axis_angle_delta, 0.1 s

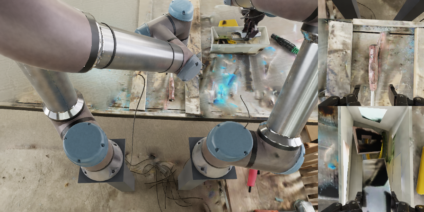R 608 -461 72, 0 0 -100, 100 -4 0, 50. L 358 -75 111, 0 0 -100, 4 100 0, 51. Camera -178 12 840, 45 -3 -89, -3 -100 2

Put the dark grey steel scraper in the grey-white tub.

right position: -0.1 -0.2 -3.5; rotation: 0.04 0.21 -0.98 0.3; gripper: 1.0
left position: 0.0 0.0 0.0; rotation: -0.40 -0.88 -0.25 0.1; gripper: 5.1
